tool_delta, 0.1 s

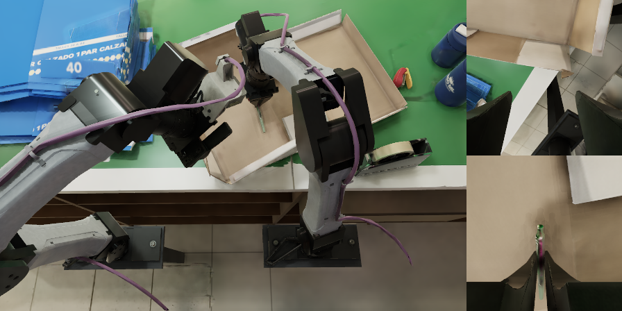R 62 771 412, -4 98 22, 98 0 22, 7. L -72 581 231, 41 87 27, 55 0 -84, 69. Camera 796, 0 95 32, 100 0 0

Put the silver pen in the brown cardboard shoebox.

R500498505500499501494 L498506498497501504501
